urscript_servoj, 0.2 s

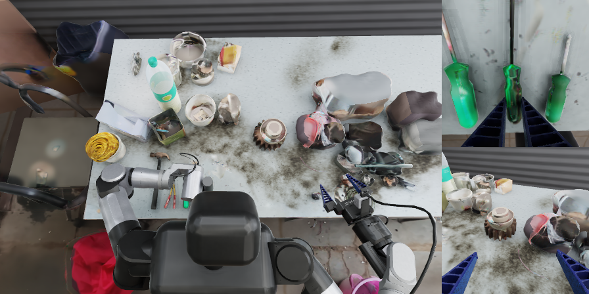R joints 75 -51 -52 -124 11 -42 -10, 242 -427 258, 90 34 -27, 36 -93 2, 103. L joints -64 45 -69 -127 67 93 -7, 215 81 22, -1 0 -100, 2 -100 0, 21. Camera 52 -25 1171, 33 1 -94, 0 -100 -1
servoj([1.3126, -0.8819, -0.9093, -2.1643, 0.1967, -0.7289, -0.1661]) # right
rq_move(0) # right
servoj([-1.1238, 0.7770, -1.2015, -2.2230, 1.1745, 1.6165, -0.1179]) # left
rq_move(204) # left

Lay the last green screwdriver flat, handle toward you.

servoj([-1.1386, 0.7795, -1.2313, -2.2186, 1.1718, 1.5892, -0.1176]) # left
rq_move(173) # left
